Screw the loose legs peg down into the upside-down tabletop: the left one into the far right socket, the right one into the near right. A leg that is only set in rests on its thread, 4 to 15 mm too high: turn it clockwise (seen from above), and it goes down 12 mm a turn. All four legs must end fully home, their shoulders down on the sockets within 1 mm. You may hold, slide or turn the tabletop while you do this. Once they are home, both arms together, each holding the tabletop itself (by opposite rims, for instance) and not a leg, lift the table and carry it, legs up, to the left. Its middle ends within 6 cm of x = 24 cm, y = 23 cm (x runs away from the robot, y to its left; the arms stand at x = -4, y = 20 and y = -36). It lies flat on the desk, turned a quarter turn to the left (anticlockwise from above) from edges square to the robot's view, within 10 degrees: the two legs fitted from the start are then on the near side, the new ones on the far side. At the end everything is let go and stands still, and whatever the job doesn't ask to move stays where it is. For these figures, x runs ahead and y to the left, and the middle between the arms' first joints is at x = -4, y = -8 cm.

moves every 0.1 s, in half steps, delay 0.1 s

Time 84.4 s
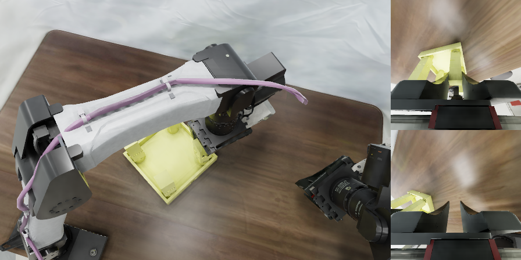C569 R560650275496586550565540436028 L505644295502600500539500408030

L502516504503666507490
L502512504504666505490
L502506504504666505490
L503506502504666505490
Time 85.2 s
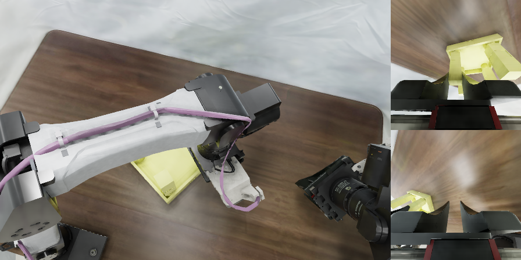C569 R560650275496586550565540436028 L505645296501600500409501459030

L508506498502578504490
L507506497501550503534
L507506497502530501534
L505506496500516500528
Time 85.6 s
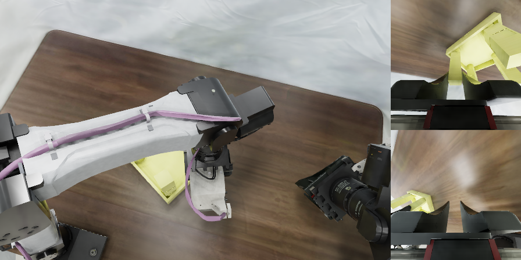C569 R560650275496586550565540436028 L506645296500600500400500493048

L501504494499510502500
L500502496499506502500
L500502496
L500502496
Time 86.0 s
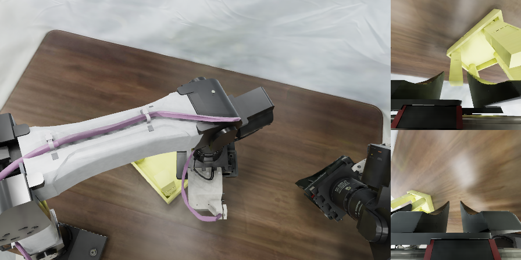C569 R560650275496586550565540436028 L506646296500600500400500498062

L500502496500454500500
L499502497497406501500
L502500501498366499500
L507504500497346501500
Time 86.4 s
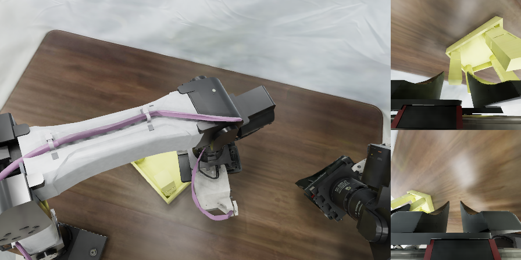C569 R560650275496586550565540436028 L505645296501600501403501476062

L502510497496336502500
L502512497496330502500
L503510495497328501500
L503510499497326501500
